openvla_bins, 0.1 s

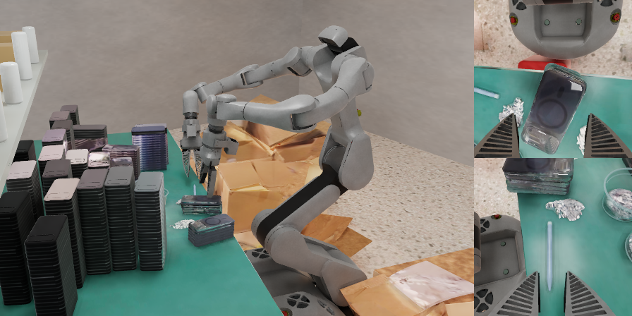R -190 70 2130, 5 98 -17, -100 3 -9, 34. L -119 112 1883, -18 89 41, 34 45 -83, 96. Camera 855, 0 -94 -34

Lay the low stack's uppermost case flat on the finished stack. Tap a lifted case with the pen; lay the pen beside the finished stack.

127 127 127 127 128 129 77 126 128 128 125 132 130 205
